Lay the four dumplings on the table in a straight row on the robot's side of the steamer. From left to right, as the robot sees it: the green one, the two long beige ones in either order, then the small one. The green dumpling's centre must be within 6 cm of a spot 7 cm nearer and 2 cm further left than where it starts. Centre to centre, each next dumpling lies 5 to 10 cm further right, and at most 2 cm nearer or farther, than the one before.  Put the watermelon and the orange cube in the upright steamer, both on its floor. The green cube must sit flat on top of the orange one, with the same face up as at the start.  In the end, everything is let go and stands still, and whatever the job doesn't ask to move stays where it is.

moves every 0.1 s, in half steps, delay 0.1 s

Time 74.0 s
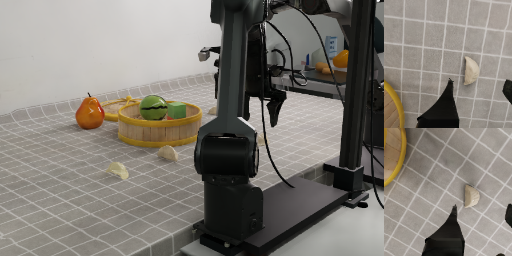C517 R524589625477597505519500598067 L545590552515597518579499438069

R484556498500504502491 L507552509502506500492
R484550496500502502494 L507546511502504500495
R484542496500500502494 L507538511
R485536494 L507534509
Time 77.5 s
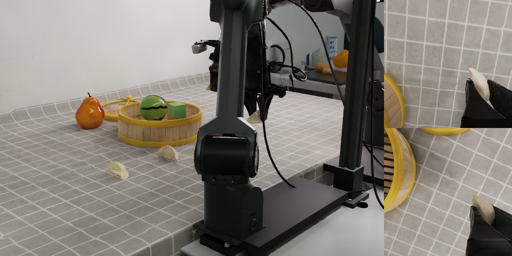C517 R520583620476597509534500594018 L542586551514597518581499442021

L432504465500466500490
L432504465500466500490
L434504465500464500490
L434502465502464500490
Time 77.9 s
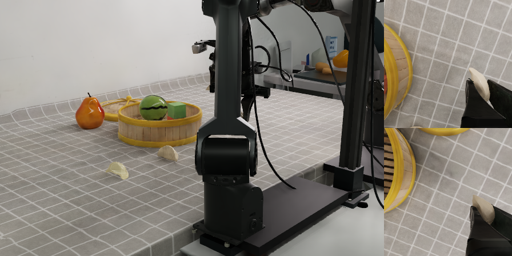C517 R520583620476597509534500594018 L529586544509598519592499460021

L432502465502462500490
L432502465502462500490
L432502465500460500490
L432502465500460500490
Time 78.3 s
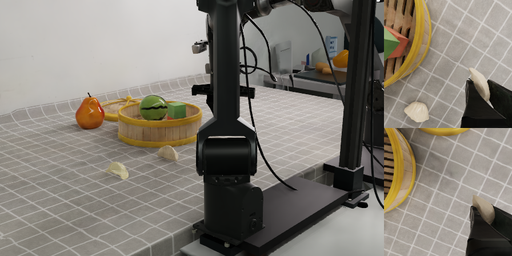C517 R520583620476597509534500594018 L518585537505598521598499481021

L432502465500460500490
L432504463502458500490
L432504463502458500490
L432506463502458500490
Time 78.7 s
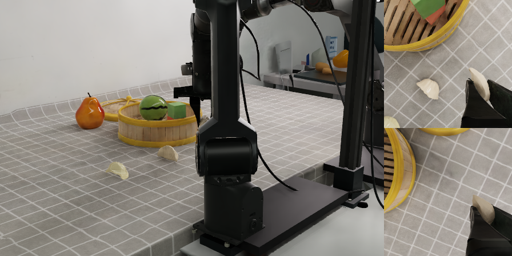C517 R520583620476597509534500594018 L507584531500598521600499505021

L432506463502458500490
L430508463502456500490
L432510463502456500490
L432512463500456500490
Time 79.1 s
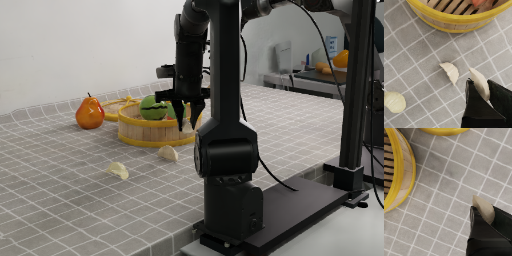C517 R520583620476597509534500594018 L497585526495598521597499526020

L432516463500456500490
L432520463502456500490
L436528466502458500490
L440532468502460500490
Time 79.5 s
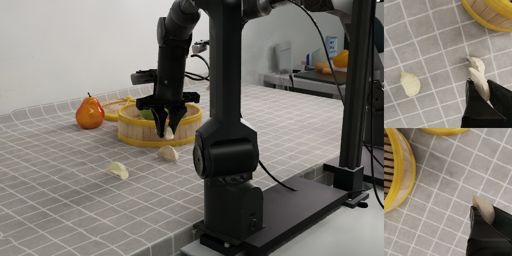C517 R520583620476597509534500594018 L484587519489598519585499552020

L451540474502468502490
L462546479502474502490
L477540487500484500490
L489540493500490500490
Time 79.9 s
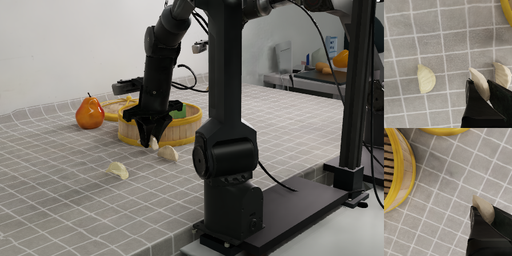C517 R520583620476597509534500594018 L478591515485597518576499565020

L494540497498494500490
L496540498498494500490
L498538498
L500534498
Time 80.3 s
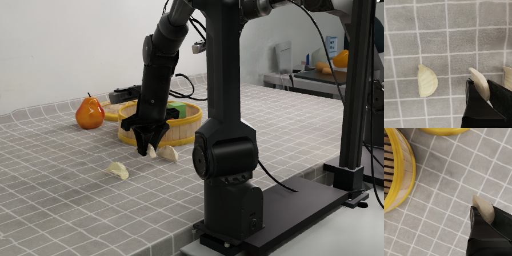C517 R520583620476597509534500594018 L476595515484597518573499568020

L500532498
L500526498
L501526496
L501528496
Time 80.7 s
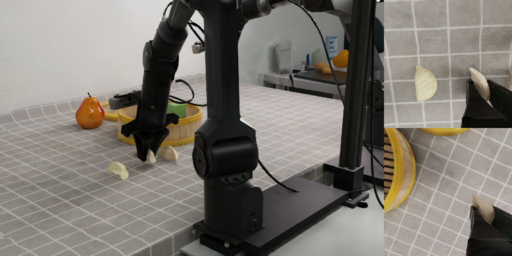C517 R520583620476597509534500594018 L476598515484597518573499569020

L502528496
L502522496
L502518496
L502514496
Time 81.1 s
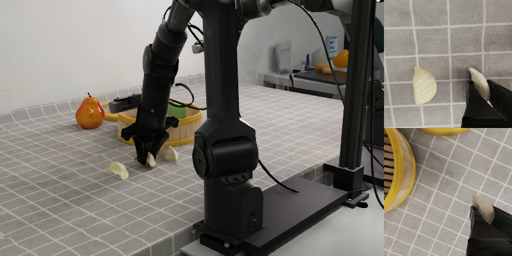C517 R520583620476597509534500594018 L476600515484597518572499569020

L502514496
L502514496
L502512496
L502508498
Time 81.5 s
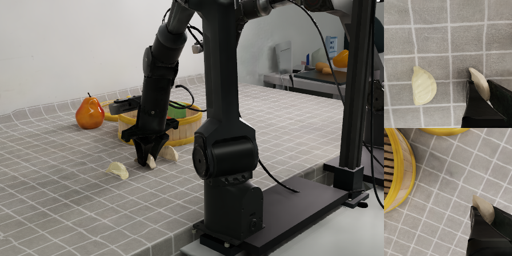C517 R520583620476597509534500594017 L476601515484597517573500569020

hold
hold
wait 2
R497496477498502500490 L500500498500500500530
R492492455 L500500498500500500530
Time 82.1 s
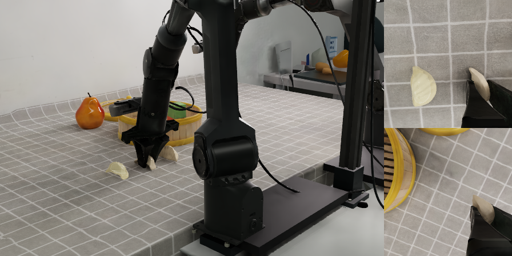C517 R520583620476597509534500594017 L476601515484597517573500569022

R488490434496506498490 L501470496500500498523
R490492424497506496490 L502440498500502498505
R493496431497508496490 L506416487501502496532
R498500439497508496490 L513406479503502494532
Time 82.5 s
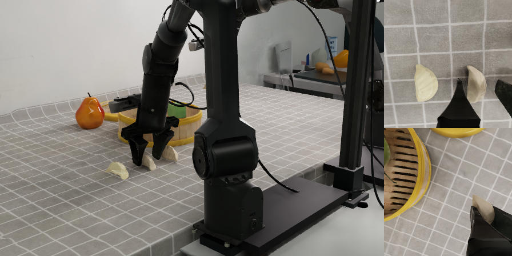C517 R517580611476597509536501593017 L476597514485597517573500568055

R499502447497508496490 L518406470503500492519
R501504464497506496490 L515430478503500492500
R501504464497504496490 L518434472501500492520
R501504460499504496490 L523434463501502492520
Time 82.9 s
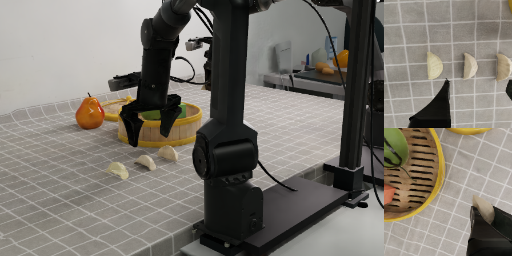C517 R515578603477597508539501592017 L478585509488598517573497568084

R500502454499506496490 L528424455501502492511
R501504462499506496490 L522438467503502492500
R498504453499506496490 L514462482
R497502441497508496490 L509480495
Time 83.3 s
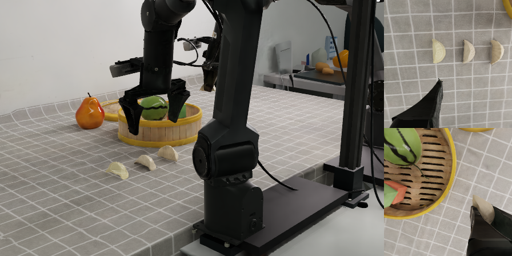C517 R514578596478597509541501591017 L481576503491598516573495568099

R497502431497510496490 L504486501
R494502421497510494490 L504488502
R494502423499512494490 L504488502
R496502423499512494490 L504488502
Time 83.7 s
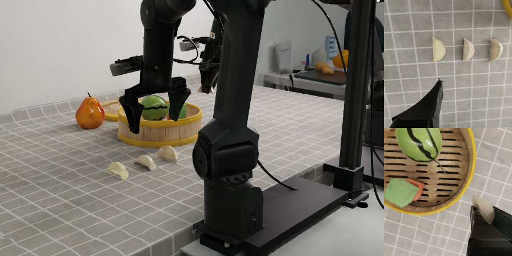C517 R512577583480598509546501589017 L482576503492598516573494568099

R496500425499512496490 L502488502
R495500427499512496490 L502492502
R493500427500512498490 L500496500
R491500426500512498490
